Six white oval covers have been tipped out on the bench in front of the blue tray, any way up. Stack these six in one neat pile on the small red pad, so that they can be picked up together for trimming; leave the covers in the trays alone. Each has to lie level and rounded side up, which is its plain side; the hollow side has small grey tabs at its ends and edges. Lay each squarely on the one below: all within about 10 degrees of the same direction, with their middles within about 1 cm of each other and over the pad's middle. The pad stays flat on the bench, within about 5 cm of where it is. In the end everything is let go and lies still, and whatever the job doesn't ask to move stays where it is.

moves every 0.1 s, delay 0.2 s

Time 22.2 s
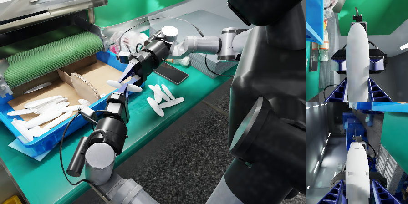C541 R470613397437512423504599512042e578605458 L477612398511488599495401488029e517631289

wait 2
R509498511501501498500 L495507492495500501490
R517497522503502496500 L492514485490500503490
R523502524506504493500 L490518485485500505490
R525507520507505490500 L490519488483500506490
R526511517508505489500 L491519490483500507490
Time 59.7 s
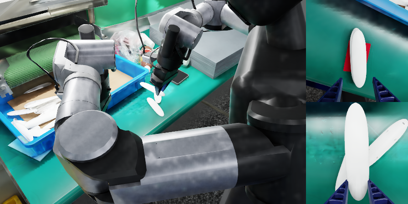C541 R504640423476594522565499576028e556572460 L456633374489596525529479593044e477570296

R478499474500496500490 L496492488512501495500
R478499475500496500490e476491479 L496492488512500494500
R478499474500495500490e477489478 L495492488513500494500
R477500475501496501490 L494492487513500494500
R478500473500496500490 L494492486512500494500
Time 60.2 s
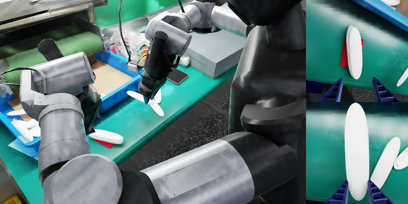C541 R493640409474595520558499581028e543570450 L454628369500588547528455585044e480572279

R478500474500495500490 L493492485511499495500
R478500474500496500490 L492492484509499496500
R477500474500496500490e483493473 L492492483507499496500
R477499474500496501490e484492473 L492492483506499497500
R478499475500496501490 L493493484506500497500
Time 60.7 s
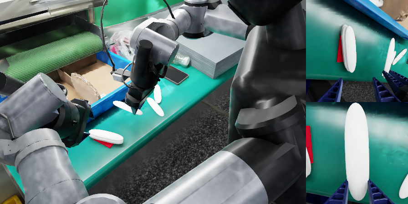C541 R482640395473595518551499586028e533570438 L452622362508577564524437574044e485574269

R479500475500496500490 L494494485505500497500
R480500478500496500490 L494495486505499497500
R482500480500496500490 L495495487505500497500
R485501484500496500490 L495497488505500497500
R488502486500496500490 L495497491506499497500
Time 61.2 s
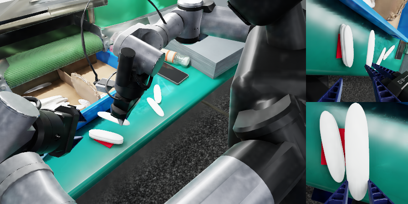C541 R472640382471595515543499590028e526568425 L449618355512569571521428566044e487575265

R493502492 L498499494503499498500
R494504494500498500490 L498500494503500498500
R493505494500497500490 L498498494504500498500e501508500
R494504494500497500490 L498500495503499498500
R497505498500497501490 L499499496503500498500
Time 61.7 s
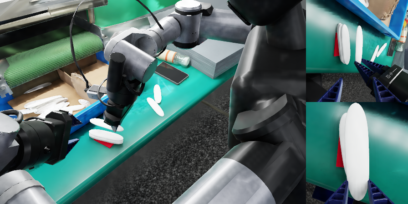C541 R467641377471595513538499592028e524569419 L448616352515563576519422560044e488577264

R498507499500497501490 L499499496504501498500
R500508500500497500490 L498500496504500498500
R499508500500497500490 L498500495504500498500
R500508500500496500490 L498499495504500497500
R500506500500497500490 L499500497503499498500
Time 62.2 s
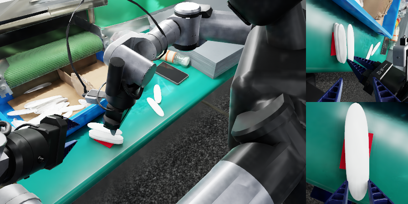C541 R466644376470595511532499595028e524570418 L447615350517556581517417554044e489580264

R500503500
Re500496499
Re499495499
hold
hold
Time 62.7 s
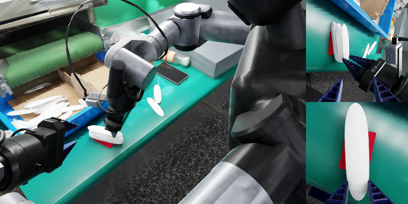C541 R466646376470595510529499596028e524571418 L447615349518553583515415551044e489581264

hold
hold
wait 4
R499504501
R499508501
R499509501
